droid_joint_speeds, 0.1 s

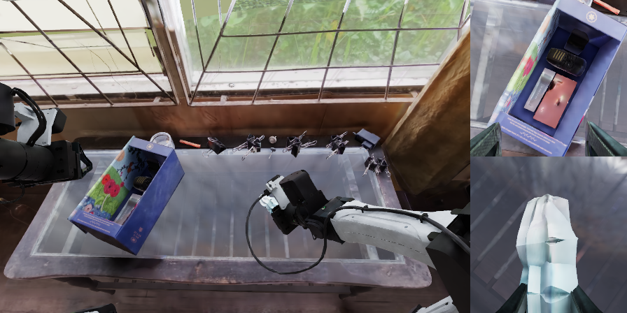R joints 37 98 45 -4 -1 -2, 303 -77 24, 42 35 -84, 63 -77 0, 27. L joints 12 74 93 -80 3 2, 274 357 302, 48 5 -88, 16 -99 3, 60. Camera 4 1 709, 58 6 -81, 2 -100 -6

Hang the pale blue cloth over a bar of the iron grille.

[-0.01, -0.38, 0.38, -0.78, 0.01, 0.01, 0.92, 0.00, 0.00, 0.00, 0.00, 0.00, 0.00, 0.38]
